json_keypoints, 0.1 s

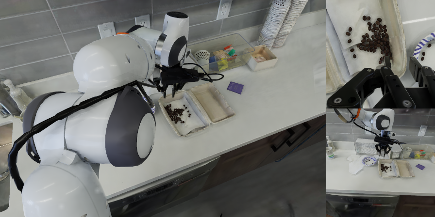R 603 -209 310, -10 6 -99, -9 99 7, 35. Camera 23 -131 998, 59 -5 -80, -9 -100 0
{"arm": {"points": [615.1, -215.9, 429.3, 605.8, -235.9, 308.2, 600.7, -181.4, 312.1]}}

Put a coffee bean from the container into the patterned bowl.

{"arm": {"points": [619.1, -252.0, 416.5, 616.8, -276.9, 296.0, 604.8, -223.6, 297.6]}}
